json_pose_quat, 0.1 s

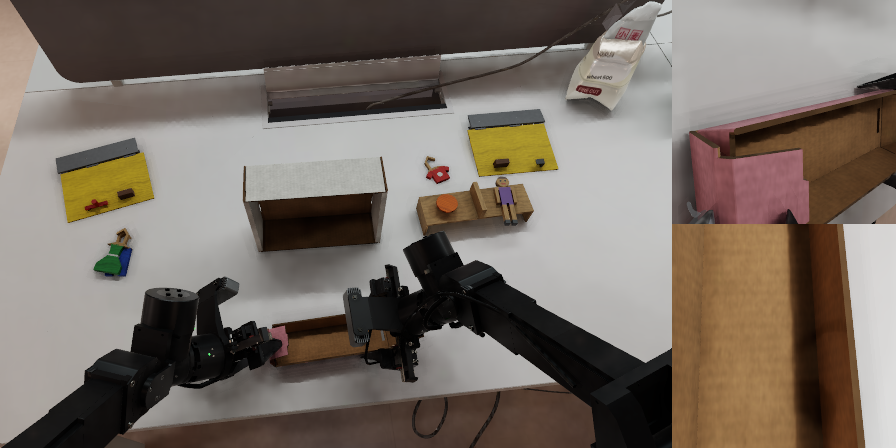R 379 -52 12, 1 64 -77, 100 1 2, 62. L 362 94 45, 28 -66 -69, 1 -72 69, 25. Camera 155 7 756, 50 -3 -87, -8 -100 0
{"right": {"position": [0.379, -0.052, 0.012], "rotation": [0.236, -0.660, -0.670, -0.244], "gripper": 0.062}, "left": {"position": [0.362, 0.094, 0.045], "rotation": [0.369, 0.919, 0.056, 0.128], "gripper": 0.025}}

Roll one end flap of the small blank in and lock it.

{"right": {"position": [0.372, -0.047, 0.011], "rotation": [0.246, -0.650, -0.677, -0.243], "gripper": 0.055}, "left": {"position": [0.361, 0.094, 0.042], "rotation": [0.370, 0.919, 0.058, 0.123]}}
